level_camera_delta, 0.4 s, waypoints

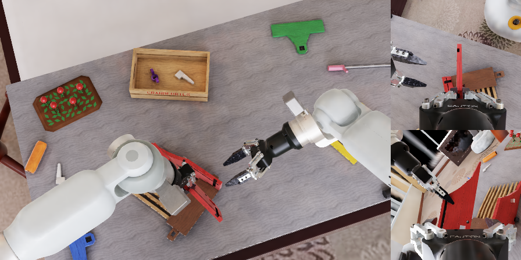R 68 1189 299, -83 38 -40, 1 73 68, 100. L -9 1186 266, 32 94 7, -72 29 -63, 10. Camera 1458, 0 95 33, 100 0 0

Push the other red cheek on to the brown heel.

R471536495542474478501 L389579441452484494490
